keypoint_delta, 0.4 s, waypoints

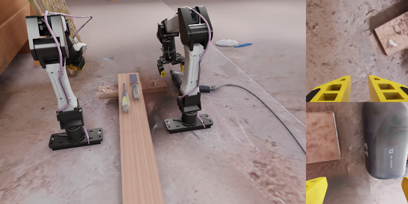R 101 520 996, 18 97 15, 97 -20 15, 86. L -355 465 929, 9 93 34, 97 -1 -24, 20. Camera 632, 0 58 82, 100 0 0

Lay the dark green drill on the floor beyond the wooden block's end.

R533503519501502515513487525 L500500500504500499496500501
